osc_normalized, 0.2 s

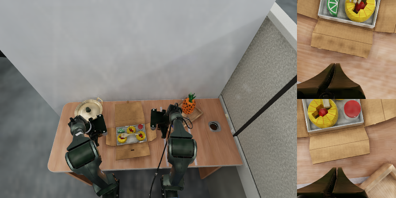R 301 -113 67, 3 28 -96, 100 -8 1, 0. L 268 228 67, 12 -24 -96, -94 -33 -3, 0. Camera -122 -37 1001, 56 -2 -83, -3 -100 0

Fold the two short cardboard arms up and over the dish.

[0.000, 0.000, 0.000, 0.000, 0.000, 0.000, 1.00, 0.002, 0.001, 0.003, 0.001, 0.004, 0.004, 1.00]
